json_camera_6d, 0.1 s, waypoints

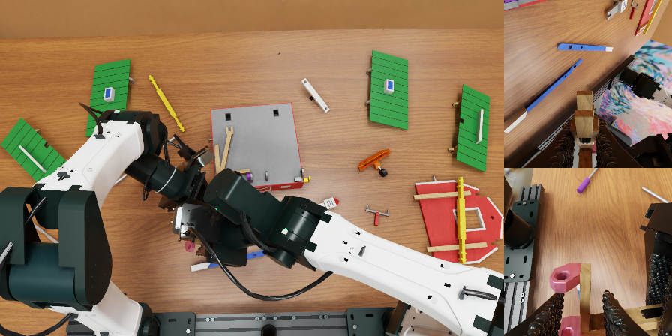R -90 134 618, -66 31 68, 3 -90 44, 31. L -77 80 669, 73 54 43, 64 -32 -70, 16. Camera 789, 0 -35 -94
{"right": {"position": [-0.090, 0.134, 0.618], "rotation": [-0.752, -0.307, -0.584, 0.026, -0.898, 0.438], "gripper": 0.031}, "left": {"position": [-0.077, 0.080, 0.669], "rotation": [0.239, -0.782, 0.575, 0.642, -0.318, -0.698], "gripper": 0.016}}

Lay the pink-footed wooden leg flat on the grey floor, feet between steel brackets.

{"right": {"position": [-0.085, 0.137, 0.626], "rotation": [-0.764, -0.327, -0.556, 0.058, -0.893, 0.446], "gripper": 0.030}, "left": {"position": [-0.077, 0.080, 0.668], "rotation": [0.238, -0.781, 0.577, 0.639, -0.321, -0.699], "gripper": 0.000}}
